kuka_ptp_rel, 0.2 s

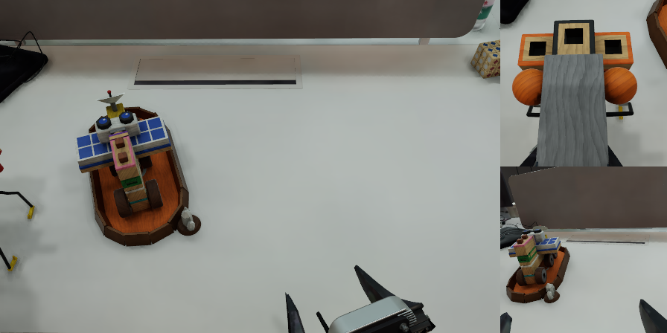R joints 77 59 14 47 56 -4, 203 -77 200, 94 35 0, 35 -94 1, 87. L joints 33 88 73 -35 21 25, 381 473 168, 67 2 -75, 2 -100 -1, 40. Camera -1 3 698, 61 1 -79, 0 -100 -2

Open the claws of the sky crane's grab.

R: GRIP(87.4)
L: PTP_REL {A1 -0.01, A2 0.05, A3 -1.00, A4 1.32, A5 0.10, A6 -0.11}
L: GRIP(26.7)
